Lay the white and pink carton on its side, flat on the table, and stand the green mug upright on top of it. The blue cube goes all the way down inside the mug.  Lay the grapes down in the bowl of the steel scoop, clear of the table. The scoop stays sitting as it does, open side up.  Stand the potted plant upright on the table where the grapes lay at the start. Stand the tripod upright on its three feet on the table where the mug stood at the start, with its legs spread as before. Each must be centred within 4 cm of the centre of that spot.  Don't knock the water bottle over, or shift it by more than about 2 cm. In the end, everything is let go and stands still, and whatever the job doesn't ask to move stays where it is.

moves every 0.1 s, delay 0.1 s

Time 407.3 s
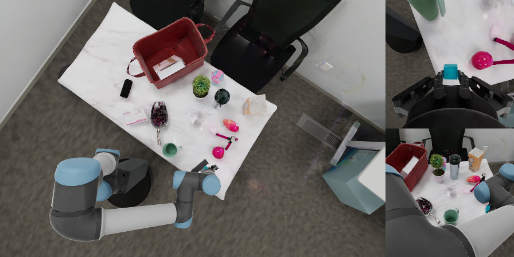C588 R516758200499600500577501564038

R442473535
R441477535
R440480535
R441487535
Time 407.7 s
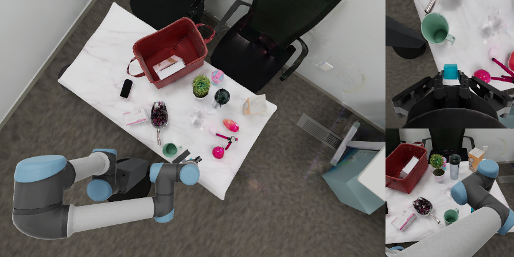C588 R494749212499600500577501564038

R443491534
R452496528
R459497524
R471499517
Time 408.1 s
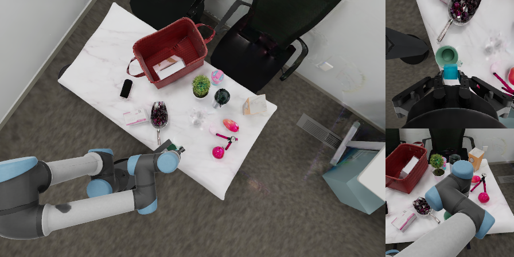C588 R475747223500600500577501564038

R478500513
R489500507
R495499504
R500498501
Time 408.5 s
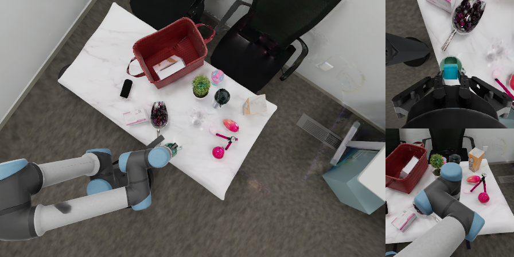C588 R467747227499600500577501564038

R500498501
R500498501
R500498501
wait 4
R500508500
R499516501
R499528501
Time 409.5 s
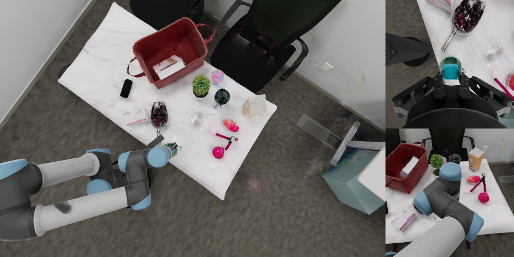C588 R467748228500600500577500564038

R499533501
R499534500
R499529500
R499521500
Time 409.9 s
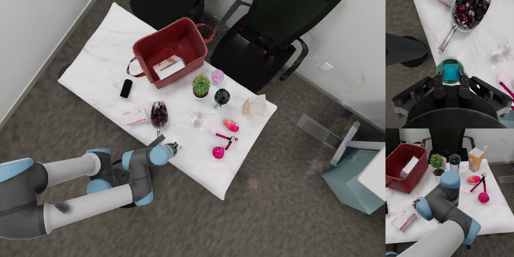C588 R467759228501600500577500564038

R499516500
R499509500
R498506499
R498503499
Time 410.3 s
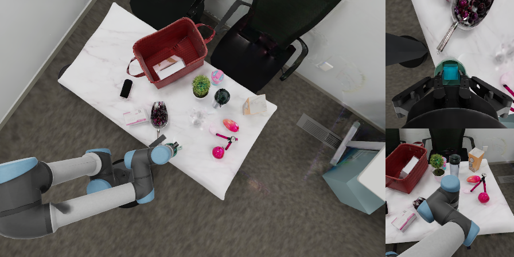C588 R468763228501600500577500564038

R498503500
R499502500
R499502500
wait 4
R500501499500500500514
R500500499
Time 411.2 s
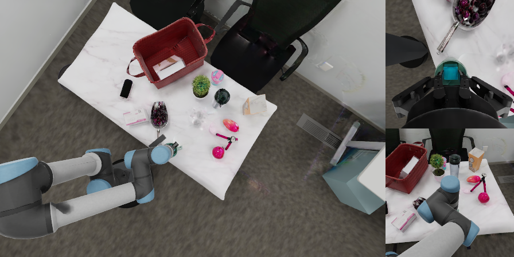C588 R467764228500600500577500564038

hold
R500500500500501500496
R501499500500501500495
R501499500500500500495
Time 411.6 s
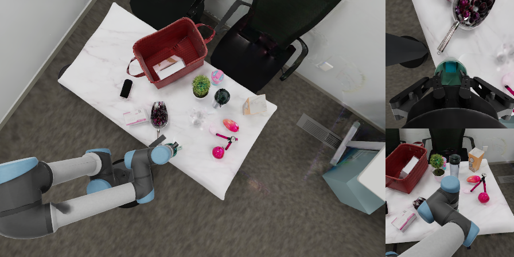C588 R467764228500600500577500564042

hold
hold
hold
R500490500500500500489
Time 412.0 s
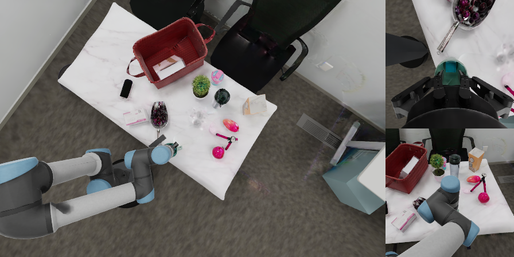C588 R467764228500600500577500564039

R500480500500500500489
R489475494502506498489
R478477487503512496500
R474486485503514495500
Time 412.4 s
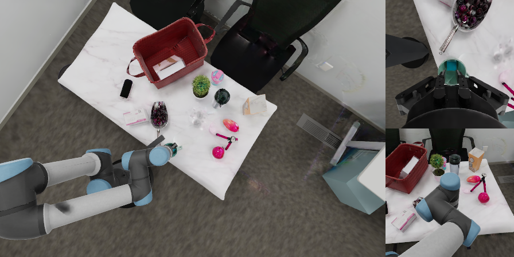C588 R465758227501600501579499561028

R478493487502511496500
R488499493502506498500
R495499497
hold
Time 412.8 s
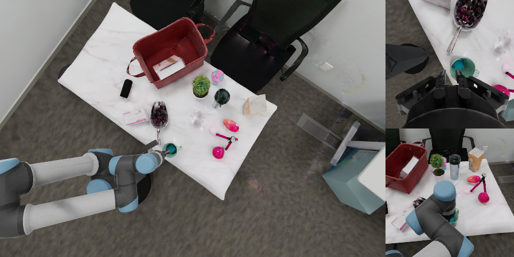C588 R458755222505600503586494550027

hold
hold
R499507501
R499513501
R500520501
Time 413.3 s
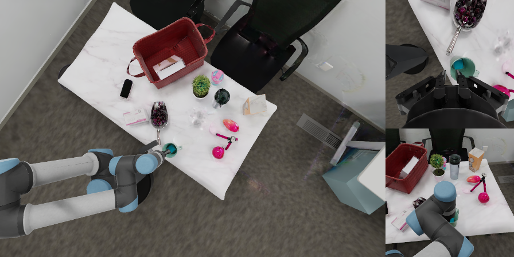C588 R458756223505600503586494550027

R500522501
R500519501
R500515501
R500508501
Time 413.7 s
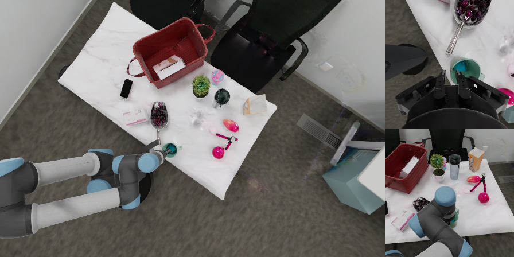C588 R458763223506600503586493550027

R500504501
R499500501500500501472
R499500501500499501472
R500500501500499500474
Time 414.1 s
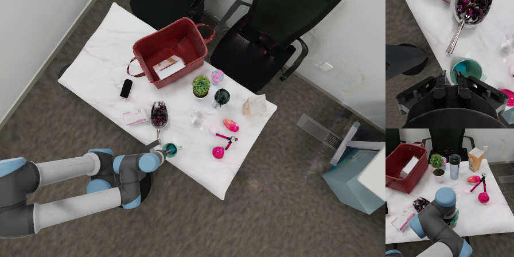C588 R458764223505600503586494550019

R501500501500500500489
R500500501500500500495
R500500501500500500495
R500500500500499500495
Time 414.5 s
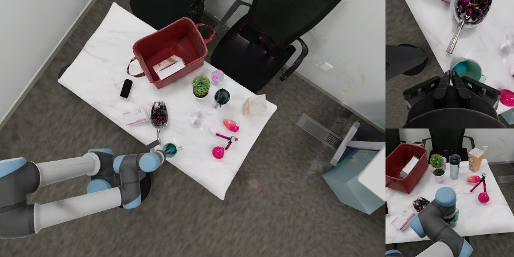C588 R458764223505600503586494550005

hold
hold
hold
hold
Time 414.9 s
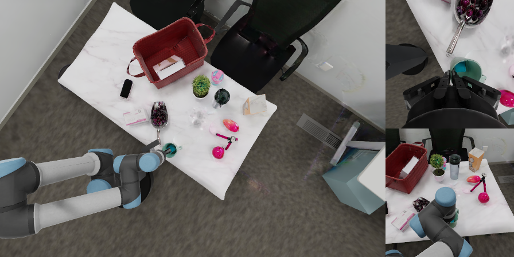C588 R458764223505600503586494551005

R500491500
R500482500
R500463500
R501450500
R500435501
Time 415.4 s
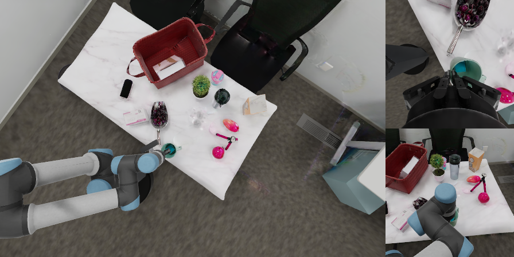C588 R458756223504600503586495551005

R499430502
R484438516
R470450529
R455475542
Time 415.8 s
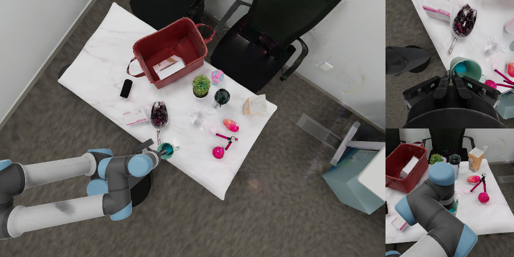C588 R455734226504600503586495551005

R451491545
R448507548
R448511548
R448515547
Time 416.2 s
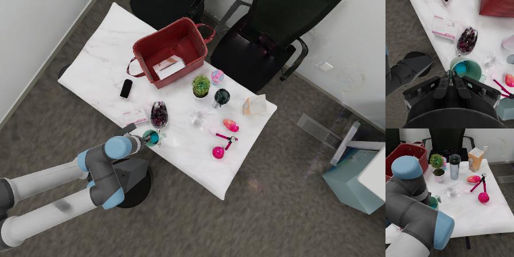C588 R437731243504600503586494551005

R448516547
R449516545
R451515544
R459513537
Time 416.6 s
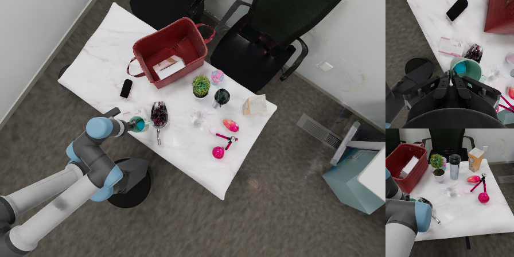C588 R418737260505600504586494551005

R465511532
R476507523
R482504518
R492501509
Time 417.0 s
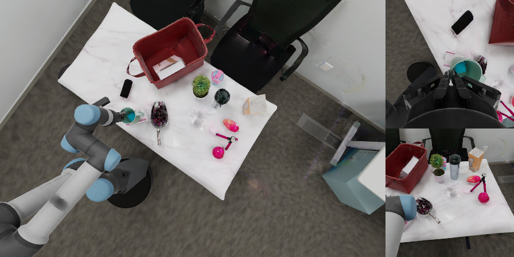C588 R405741270504600503586495551005

R497500504
R501499501
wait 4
R501505501
R501511501
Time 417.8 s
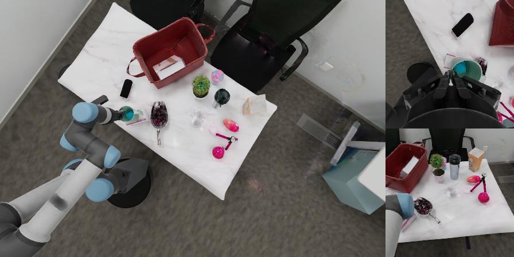C588 R404741272505600503586494551005

R501516501
R500516500
R500514499
R500512499
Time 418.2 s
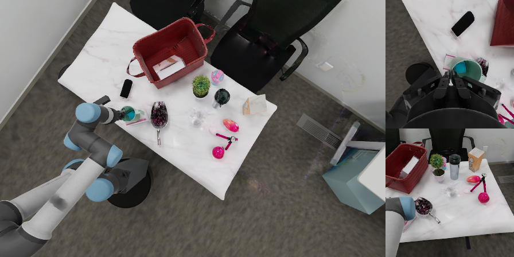C588 R404746273505600504586494551005

R500507499
R500504499
R500502498
R500501499
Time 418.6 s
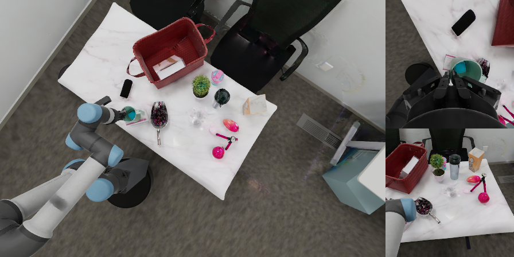C588 R404748273505600504586494551005

R500501499
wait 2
R500500499500501500523
R500500499500501500523
R500500500500500500523
R500500500500500500512
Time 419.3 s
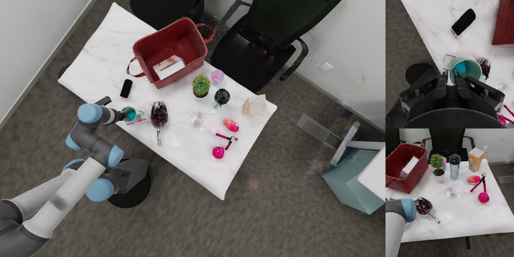C588 R404748272505600503586494550022

hold
hold
R500491500
R499483500
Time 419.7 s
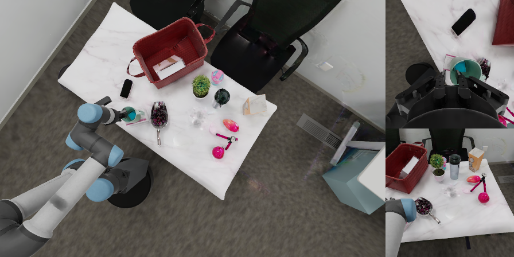C588 R404748272505600503586494550028

R510472503503502501500
R521467505507504503500
R544476511514509505500
R559490514519512507500
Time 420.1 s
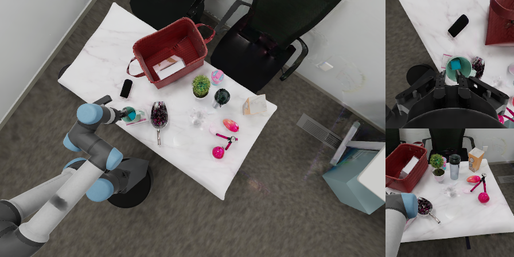C588 R409739273503600508588494547028

R570501517522514508505
R569502517523514509505
R568505517523514508506
R568507516523514508500
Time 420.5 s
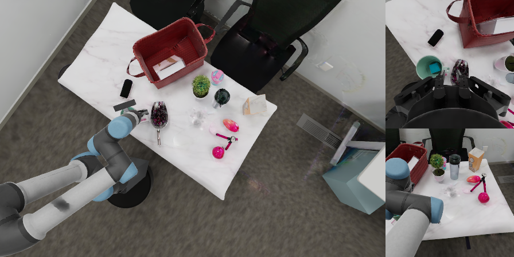C588 R434738280496593535595493529033

R569511516523513506500
R569514516524513505500
R567518516524513503500
R566520515524513503500
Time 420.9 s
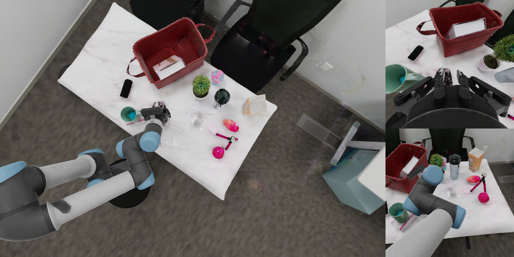C588 R459741286499578562599494510034

R565523515523513502500
R565525515524513501500
R562526514523513501500
R560525513523513500500
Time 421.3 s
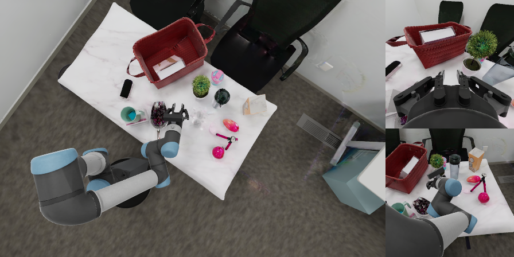C588 R483749292510556582600495492034

R551522511519511500500
R543519509516509500500
R531513507511506501500
R523510505508504501500
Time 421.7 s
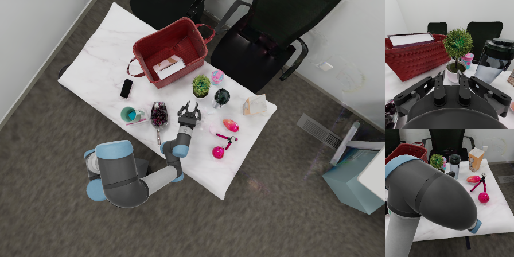C588 R501756295521536591597498478034

R511505503504502500500
R505502501
hold
hold
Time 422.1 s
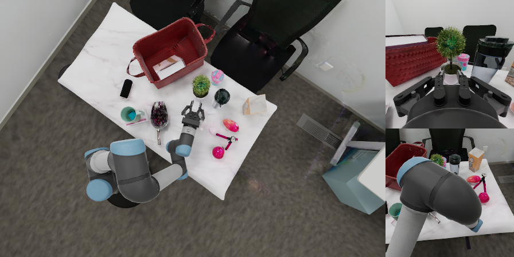C588 R506758296524531592597500475034

hold
R503502509
R507503518
R510505532
R511506540
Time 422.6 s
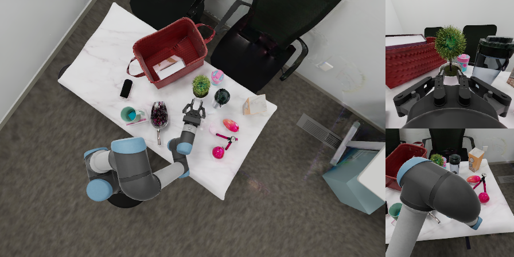C588 R507759300524531592597500475034

R510506542
R509506539
R506505529
R504504522
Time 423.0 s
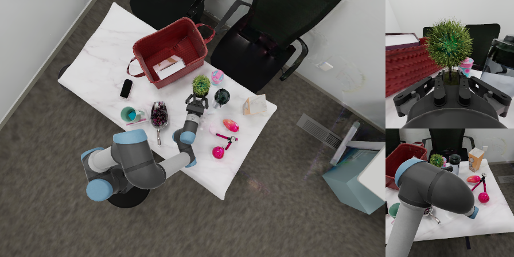C588 R511760314524531592597500475034

R502503510
R500502505
R499502501500500501466
R499502501500500501466
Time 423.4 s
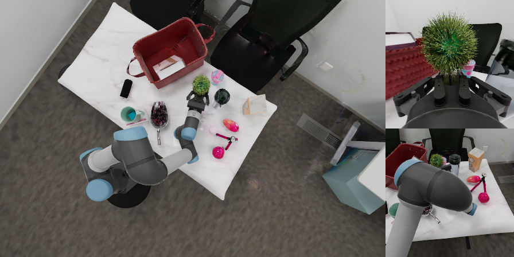C588 R512761318524531592597500475033

R499501501500500500467
R499501501500499500482
R499500501500500500492
R500500501500500500493
